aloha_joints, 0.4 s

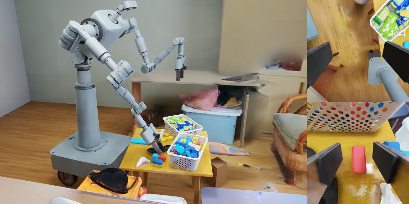R joints 8 81 -31 -64 10 48 112, 507 -241 73, 60 2 -80, 4 -100 1, 51. L joints -156 -89 103 -113 -7 132 -15, 452 400 392, 0 -1 -100, -3 -100 1, 88. Camera 1004 -1737 983, -32 88 -34, 94 34 0
[-2.714, -1.557, 1.799, -1.975, -0.131, 2.299, -0.262, 1.00, 0.136, 1.412, -0.543, -1.122, 0.181, 0.843, 1.959, 0.58]

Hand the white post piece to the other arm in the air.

[-2.714, -1.557, 1.799, -1.975, -0.131, 2.299, -0.262, 1.00, 0.305, 1.488, -0.466, -1.158, 0.544, 0.921, 1.751, 0.57]
